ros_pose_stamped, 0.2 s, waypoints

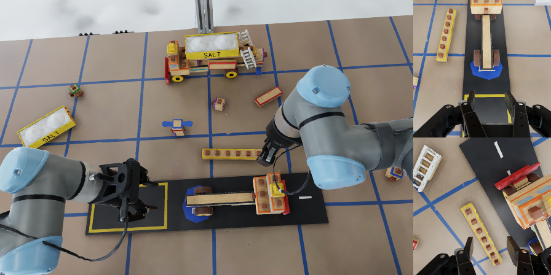R 443 -153 130, 1 18 -98, -88 46 8, 56. L 330 142 142, 1 -48 -88, -100 -1 0, 54. Camera 197 -27 807, 40 4 -92, -3 -100 -6
right_pose: {position: {x: 0.4433, y: -0.1531, z: 0.1298}, orientation: {x: -0.513, y: 0.854, z: 0.075, w: 0.051}}
right_gripper: {position: 0.0557}
left_pose: {position: {x: 0.3302, y: 0.1425, z: 0.1420}, orientation: {x: 0.688, y: -0.682, z: 0.177, w: 0.172}}
left_gripper: {position: 0.0537}

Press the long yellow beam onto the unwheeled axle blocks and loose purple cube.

right_pose: {position: {x: 0.4733, y: -0.1540, z: 0.0658}, orientation: {x: -0.674, y: 0.729, z: 0.086, w: 0.089}}
right_gripper: {position: 0.0554}
left_pose: {position: {x: 0.3298, y: 0.1425, z: 0.1424}, orientation: {x: 0.692, y: -0.679, z: 0.174, w: 0.174}}
left_gripper: {position: 0.0538}
